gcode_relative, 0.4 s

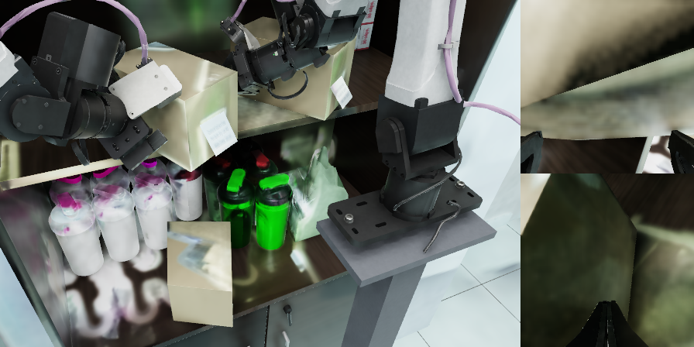R 344 -169 506, 45 75 -49, 56 -66 -51, 0. L 289 -30 504, 70 -50 -51, -71 -37 -60, 85. Camera -287 29 830, 72 -33 -61, -40 -92 3

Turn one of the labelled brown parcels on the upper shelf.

T1 G91 G1 X-20.0 Y-2.2 Z-0.7 A2.8 B7.9 C-2.9 S0.0
T2 G91 G1 X-3.9 Y-16.7 Z7.4 A1.6 B0.4 C-8.7 S84.5
